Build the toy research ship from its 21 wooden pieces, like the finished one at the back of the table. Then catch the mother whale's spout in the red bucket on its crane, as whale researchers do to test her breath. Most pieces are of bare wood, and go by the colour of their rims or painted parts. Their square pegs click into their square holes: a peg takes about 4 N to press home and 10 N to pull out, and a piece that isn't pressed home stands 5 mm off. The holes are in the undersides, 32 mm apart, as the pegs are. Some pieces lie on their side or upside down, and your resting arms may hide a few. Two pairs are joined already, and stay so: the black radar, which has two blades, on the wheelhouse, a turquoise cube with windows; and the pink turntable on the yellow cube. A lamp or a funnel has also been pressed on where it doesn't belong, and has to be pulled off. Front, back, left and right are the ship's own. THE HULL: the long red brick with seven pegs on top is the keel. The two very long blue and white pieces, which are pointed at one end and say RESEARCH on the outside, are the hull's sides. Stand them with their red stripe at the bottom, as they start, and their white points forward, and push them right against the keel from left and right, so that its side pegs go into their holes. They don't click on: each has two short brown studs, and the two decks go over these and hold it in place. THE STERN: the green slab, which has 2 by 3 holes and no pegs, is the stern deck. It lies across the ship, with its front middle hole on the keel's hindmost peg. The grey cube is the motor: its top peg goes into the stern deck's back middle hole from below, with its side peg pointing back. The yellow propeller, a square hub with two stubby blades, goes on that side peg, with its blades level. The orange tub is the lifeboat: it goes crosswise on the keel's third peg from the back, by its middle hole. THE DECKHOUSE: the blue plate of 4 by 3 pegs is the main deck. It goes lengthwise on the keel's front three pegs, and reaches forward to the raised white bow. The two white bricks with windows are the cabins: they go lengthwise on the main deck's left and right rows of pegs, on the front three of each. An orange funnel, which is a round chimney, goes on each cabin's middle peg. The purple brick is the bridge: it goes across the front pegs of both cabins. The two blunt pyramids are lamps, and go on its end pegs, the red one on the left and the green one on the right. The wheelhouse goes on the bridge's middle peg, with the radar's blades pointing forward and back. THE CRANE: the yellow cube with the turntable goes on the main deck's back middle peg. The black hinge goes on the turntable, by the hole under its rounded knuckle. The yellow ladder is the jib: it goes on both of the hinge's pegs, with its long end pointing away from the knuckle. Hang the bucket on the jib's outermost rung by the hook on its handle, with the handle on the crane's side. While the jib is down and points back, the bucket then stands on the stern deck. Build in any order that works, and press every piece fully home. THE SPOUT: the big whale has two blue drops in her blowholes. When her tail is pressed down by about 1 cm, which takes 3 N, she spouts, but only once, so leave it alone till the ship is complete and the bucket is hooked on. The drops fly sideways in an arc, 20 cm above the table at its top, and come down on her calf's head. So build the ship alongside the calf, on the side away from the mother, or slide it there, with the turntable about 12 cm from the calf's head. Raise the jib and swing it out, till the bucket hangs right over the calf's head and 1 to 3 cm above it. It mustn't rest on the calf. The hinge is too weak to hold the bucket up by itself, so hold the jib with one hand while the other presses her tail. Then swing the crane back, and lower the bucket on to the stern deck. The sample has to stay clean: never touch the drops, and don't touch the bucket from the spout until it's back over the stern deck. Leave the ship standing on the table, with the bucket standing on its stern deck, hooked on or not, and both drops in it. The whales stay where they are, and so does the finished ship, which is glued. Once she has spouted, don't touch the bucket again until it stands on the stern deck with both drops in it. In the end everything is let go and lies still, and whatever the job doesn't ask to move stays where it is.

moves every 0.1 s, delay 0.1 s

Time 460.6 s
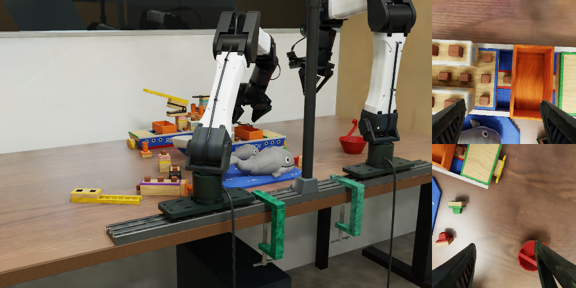C514 R576544599484596523564492576057 L523564594472589537586505552074

R464504504500491504500 L467464491503493495500
R461504503501490505500 L466467488502493494500
R453504503501488506500 L459468485502492494500
R464504501500491505500 L466470489503493495500
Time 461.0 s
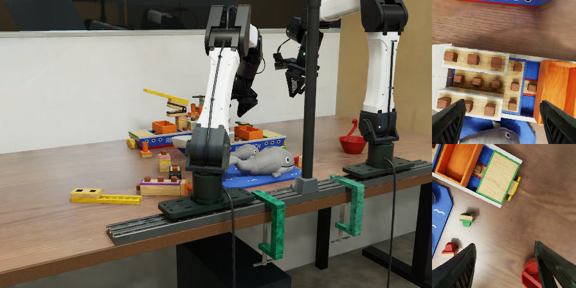C514 R563546601478595521554493584057 L510559590471590533580505559074

R464504499500491504500 L467470487503493495500
R461504497500490504500 L468471483503493495500
R453505497501488505500 L462471479502492494500
R464505496500491504500 L469471484503493495500
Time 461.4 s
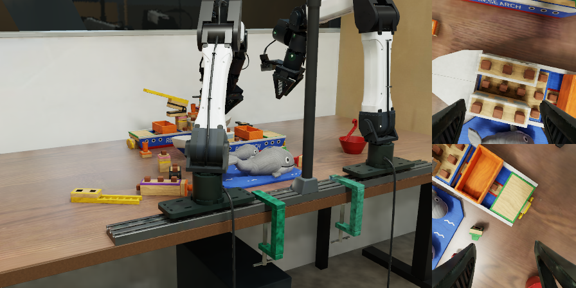C514 R553547601474595520547494588057 L501557587470591530576504565074

R465506494499491504500 L469471483503493495500
R461506493500490505500 L469473479503493495500
R453507491500488505500 L464473475502492494500
R465506491499491504500 L471474481503494495500
